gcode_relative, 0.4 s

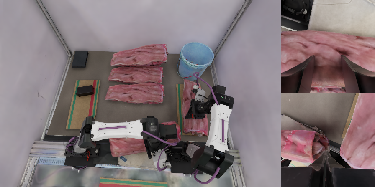R 178 -286 177, 23 48 -85, 14 -88 -45, 0. L 29 -118 155, -27 -19 -94, -32 94 -10, 51. Camera -110 -48 968, 47 2 -88, 4 -100 0

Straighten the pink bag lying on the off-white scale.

T2 G91 G1 X15.9 Y5.2 Z3.3 A-1.2 B3.7 C0.2 S50.3
